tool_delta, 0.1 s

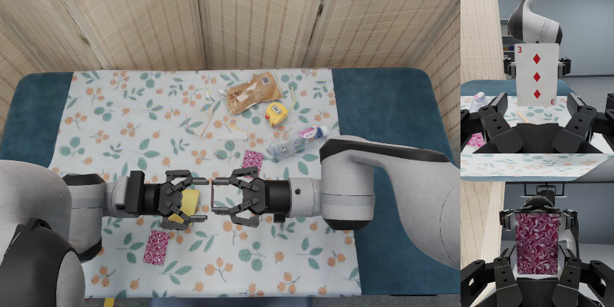R -34 669 176, -100 0 2, -2 0 -100, 53. L -71 705 176, 100 -1 -1, -1 1 -100, 76. Camera 863, -1 92 38, 100 1 0

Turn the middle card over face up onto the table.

R500500500500500500488 L502502516500499499501
